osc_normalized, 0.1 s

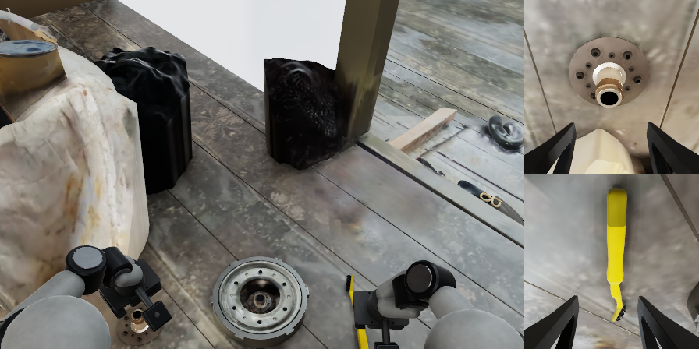R 419 -233 80, 26 0 -97, 1 100 0, 48. L 436 268 96, 9 12 -99, -70 71 2, 57. Camera -81 10 969, 73 -1 -69, 1 -100 2

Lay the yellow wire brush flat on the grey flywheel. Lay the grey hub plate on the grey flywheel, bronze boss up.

[-0.002, 0.001, -0.006, 0.000, 0.000, 0.000, -0.07, 0.001, 0.001, -0.006, 0.000, 0.000, 0.000, -0.29]
